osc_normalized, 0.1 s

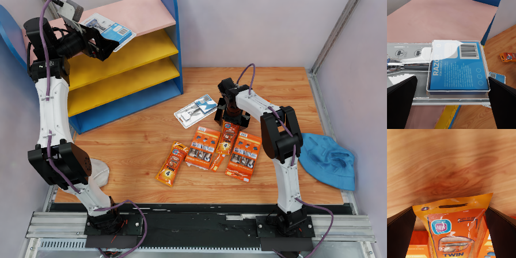R 422 -138 20, 27 -9 -96, -30 -95 1, 90. L 493 301 434, 80 -59 -8, -59 -80 2, 89. Camera -159 0 965, 51 2 -86, 1 -100 -2

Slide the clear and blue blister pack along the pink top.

[0.000, 0.000, 0.000, 0.000, 0.000, 0.000, -1.00, -0.003, -0.001, -0.001, 0.000, 0.000, 0.000, -0.99]
